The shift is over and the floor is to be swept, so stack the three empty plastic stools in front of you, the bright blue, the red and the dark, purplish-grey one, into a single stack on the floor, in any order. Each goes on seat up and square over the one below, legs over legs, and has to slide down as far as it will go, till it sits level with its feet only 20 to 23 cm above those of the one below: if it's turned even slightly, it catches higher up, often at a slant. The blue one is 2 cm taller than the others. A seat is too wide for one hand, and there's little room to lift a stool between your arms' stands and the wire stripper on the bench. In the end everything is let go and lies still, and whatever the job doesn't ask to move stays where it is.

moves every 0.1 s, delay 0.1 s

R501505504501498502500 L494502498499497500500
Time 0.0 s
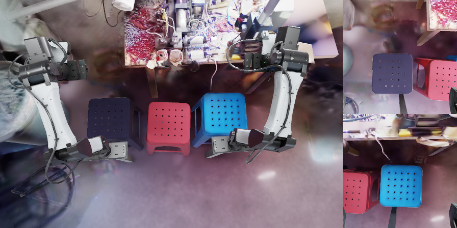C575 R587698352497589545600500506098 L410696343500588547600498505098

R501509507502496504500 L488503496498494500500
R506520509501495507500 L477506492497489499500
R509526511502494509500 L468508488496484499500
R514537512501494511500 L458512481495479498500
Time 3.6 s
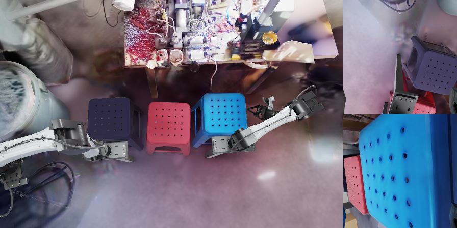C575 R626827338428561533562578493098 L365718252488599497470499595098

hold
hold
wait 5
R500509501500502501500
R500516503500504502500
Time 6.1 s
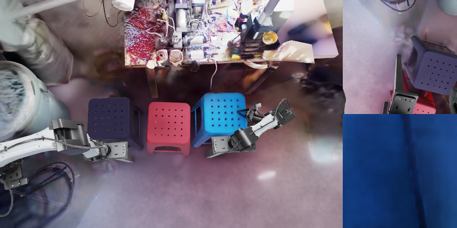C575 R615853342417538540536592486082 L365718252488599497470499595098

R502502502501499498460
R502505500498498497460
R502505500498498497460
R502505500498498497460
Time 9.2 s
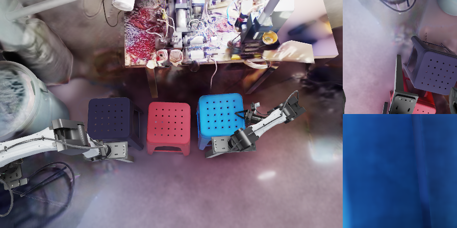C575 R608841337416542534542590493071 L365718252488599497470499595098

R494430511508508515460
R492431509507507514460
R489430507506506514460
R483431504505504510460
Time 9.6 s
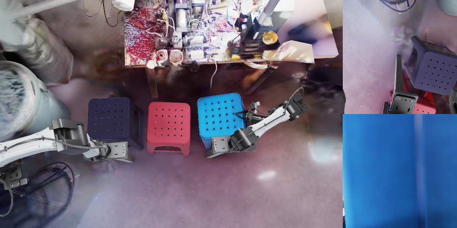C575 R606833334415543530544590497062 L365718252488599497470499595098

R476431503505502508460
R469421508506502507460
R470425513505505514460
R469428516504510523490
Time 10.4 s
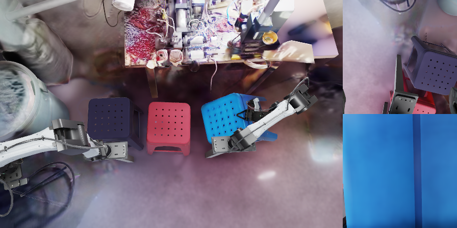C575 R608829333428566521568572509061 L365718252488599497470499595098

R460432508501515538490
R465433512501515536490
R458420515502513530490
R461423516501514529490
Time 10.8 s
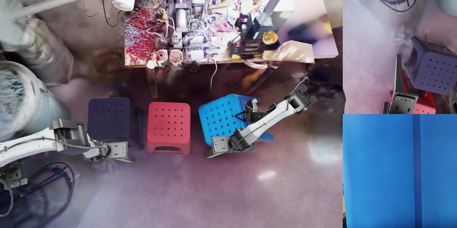C575 R604823331425563520565575512061 L365718252488599497470499595098

R465430515500514528490
R460426514499513527490
R461436510497513527490
R454419509497510524490
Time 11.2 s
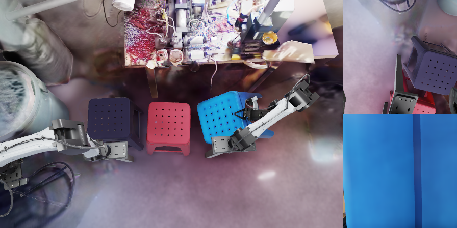C575 R601815332425563520566573516061 L365718252488599497470499595098

R460430510495512526490
R457422507494512526490
R463435507494514528490
R460425505493513528490
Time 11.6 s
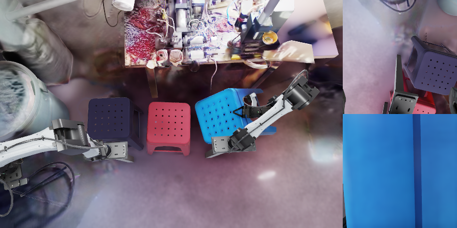C575 R596804332427566518568571518061 L365718252488599497470499595098

R463434505493513529490
R460426504493513529490
R463436504493514530490
R461430503492514530490
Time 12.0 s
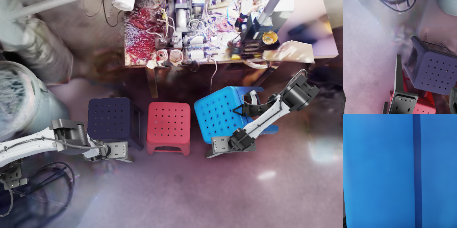C575 R593796331427567517569570518061 L365718252488599497470499595098

R463430504493514530490
R465437505494513529490
R466437506495513529490
R467446507495513529490
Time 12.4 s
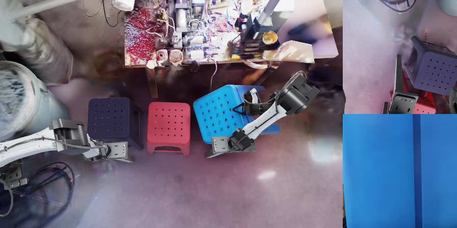C575 R592788331427567516569570517061 L365718252488599497470499595098

R468451507495513529490
R469455507495514529490
R470457507495514529490
R471457508495514529490
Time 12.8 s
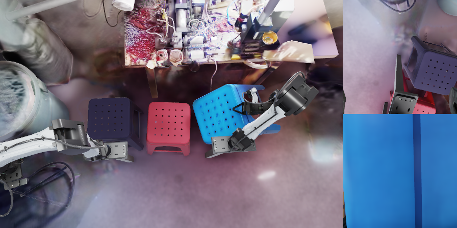C575 R590787330427567515568571517061 L365718252488599497470499595098

R472457509496514529490
R473458509496514528490
R475460509497513527490
R477463507497512525490
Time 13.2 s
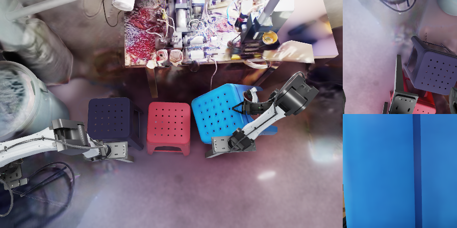C575 R589784331424563517565574515061 L365718252488599497470499595098

R479467505497511522490
R480471504497509520490
R482475502497508518490
R485478501497507515490
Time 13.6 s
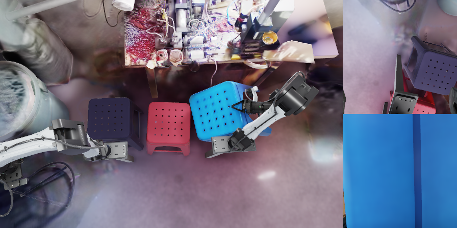C575 R586780332420556521559580512061 L365718252488599497470499595098

R487482501497506513490
R490486500497505510490
R492489499497503508490
R493492497497502507490
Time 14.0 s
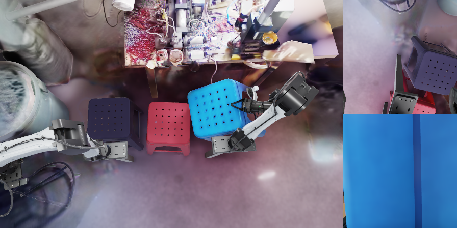C575 R585778334418551524555583511061 L365718252488599497470499595098

R493493495496501506490
R493494494495500505490
R494494493495500504490
R494494494495500504490
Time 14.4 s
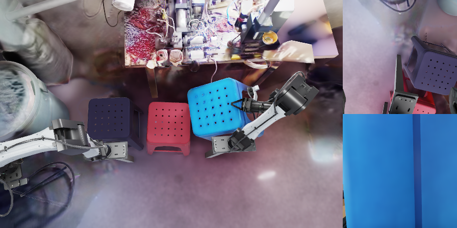C575 R585778334417550525554584511061 L365718252488599497470499595098

R494494494495500504490
R495494494496500504490
R495494495496500504490
R495494495496499504490
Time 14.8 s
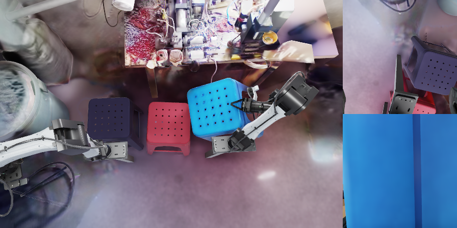C575 R585777334417550525553584510061 L365718252488599497470499595098

R495494495496499504490
R495494495496500504490
R495494495496500504490
R495494495496499504490
R495494495496499504490
R495494495496500504490
R495494495496500504490
R489478495493503510490
R483462495490506517490
R479447497488507520490
R478435501486508522490
R479426506487507518490
R482424510488506515490
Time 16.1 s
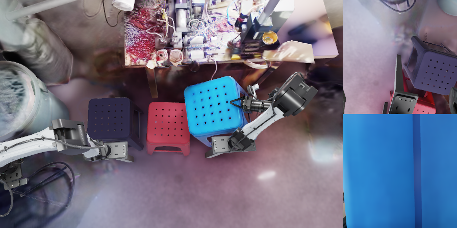C575 R579764335412540524542591502061 L365718252488599497470499595098

R481423510490503510490
R480423508492501507490
R474425504494500503490
R471427500496499501490
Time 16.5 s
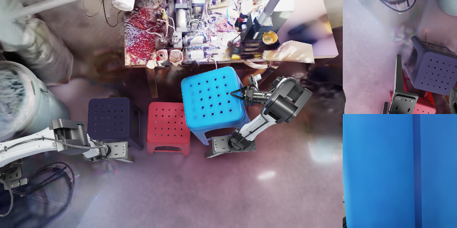C575 R574746339412543522545589505061 L365718252488599497470499595098

R467431497497499500490
R466433496497500501490
R465436497499502503490
R465438500501503505490
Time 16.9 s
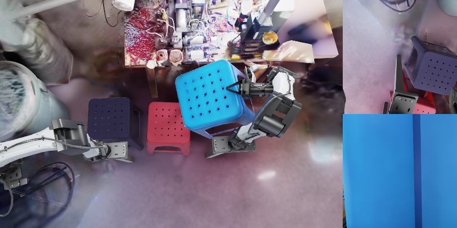C575 R565731338415549517552585511061 L365718252488599497470499595098

R463441501503503509490
R462442505505503512490
R462447508507504516490
R464449512510504519490
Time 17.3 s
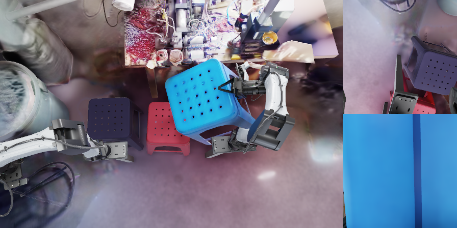C575 R554723333413548510549587507061 L365718252488599497470499595098

R469456515512504520490
R471461515512504523490
R476465516513504522490
R479466516515503520490
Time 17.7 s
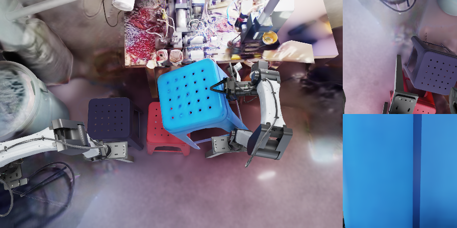C575 R545720331409541510541591499060 L365718252488599497470499595098

R481465516517502518490
R482465516517501517490
R482464514517499517490
R481463512517497517490
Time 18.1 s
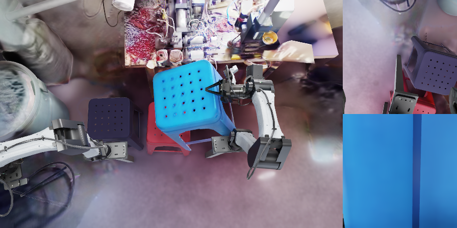C575 R540721330408536514536593498060 L365718252488599497470499595098

R481463511516495517490
R480464509516494517490
R481467508515494517490
R482469508514494517490
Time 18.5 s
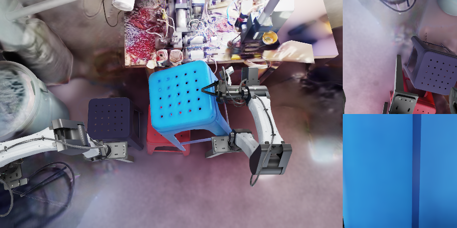C575 R536723330406531513531595499061 L365718252488599497470499595098

R484472509514495515490
R485474510513496514490
R486475510513497512490
R486476510513498511490
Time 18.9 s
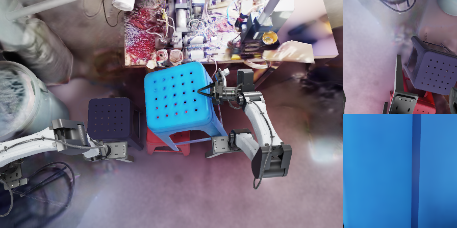C575 R532724329404525510525597499061 L365718252488599497470499595098

R484476511513499510490
R484476512513501509490
R483473515513503508490
R482472519514506508490
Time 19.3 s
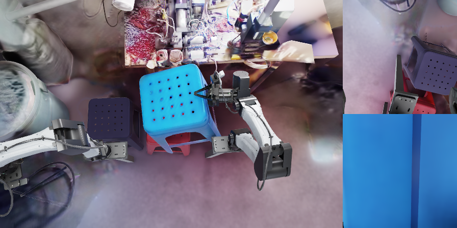C575 R528726327402520506520598499061 L365718252488599497470499595098

R481466522514510509490
R481461525515514510490
R482455523512515512490
R483450521509516515490
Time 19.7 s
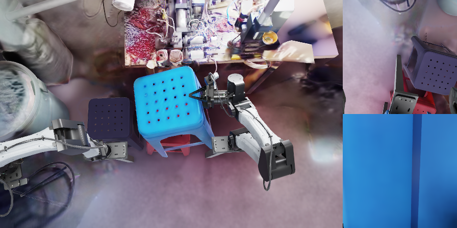C575 R522726325402518505518598495061 L365718252488599497470499595098

R488450519509515514490
R491451517510512514490
R494452515511510513490
R495452513511508513490
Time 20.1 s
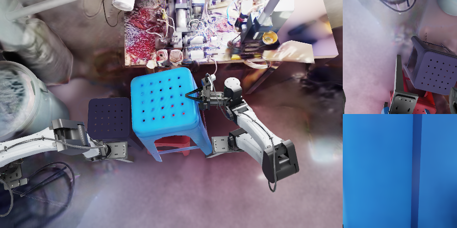C575 R519725324402517507516598488061 L365718252488599497470499595098

R495453511512507513490
R495453512513507513490
R496454513515508512490
R497454515516508512490
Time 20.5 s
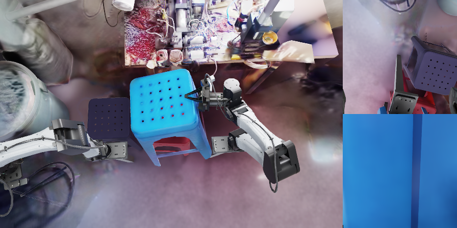C575 R519725323402516505515598484061 L365718252488599497470499595098

R497454517516508512490
R498454518517509512490
R498454518517509512490
R498455517517508512490
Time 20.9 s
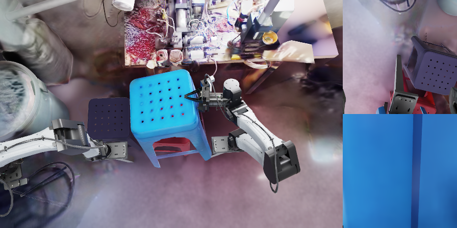C575 R519725323402516506515597481061 L365718252488599497470499595098

R498456517519507512490
R498456515521506511490
R497457514523505511490
R497458511525503511490
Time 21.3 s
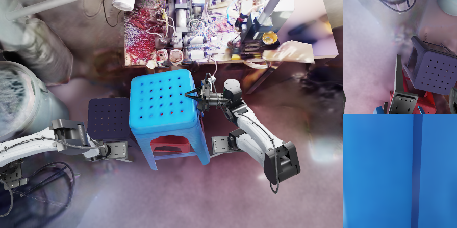C575 R519724325402517511514596474061 L365718252488599497470499595098

R497458510526502511490
R498458509527501511490
R498459508527500510490
R498459507527500510490
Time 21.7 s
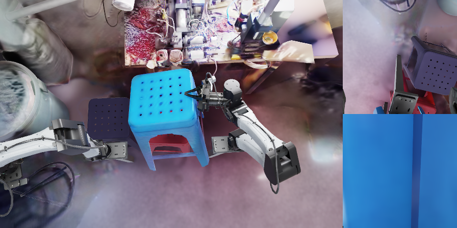C575 R519724325402517511513595473061 L365718252488599497470499595098

R497459507527500510490
R498459507527500510490
R498460507526500510490
R498460507525500510490
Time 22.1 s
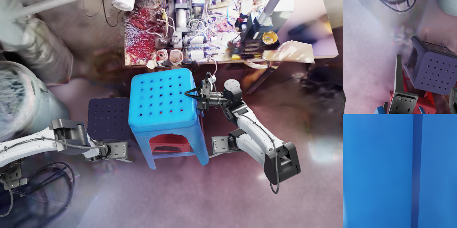C575 R519723325402516512513596477061 L365718252488599497470499595098

R498463506523500510490
R498466505520500509490
R498471504517500508490
R499476503514500506490
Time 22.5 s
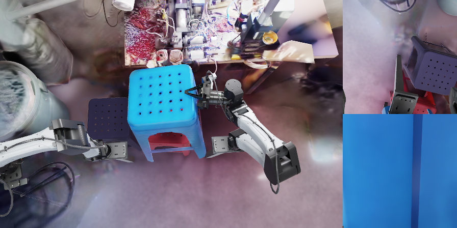C575 R518719326401511513509599486061 L365718252488599497470499595098

R499481502512500505490
R499485501510500504490
R499488500508500504490
R500489501507500503490
